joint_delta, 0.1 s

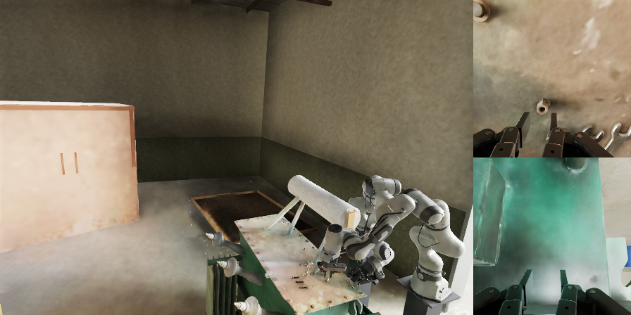R joints 58 30 3 -148 -123 110 -4, 385 61 -60, 93 9 -35, -10 100 0, 35. L joints 17 25 -33 -113 6 132 -85, 574 69 41, -7 -14 -99, 91 -41 0, 29. Camera 1491 1113 1097, -31 -92 -26, -95 32 0

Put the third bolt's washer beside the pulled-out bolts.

R500500500500500500500501 L570450443437383494590504
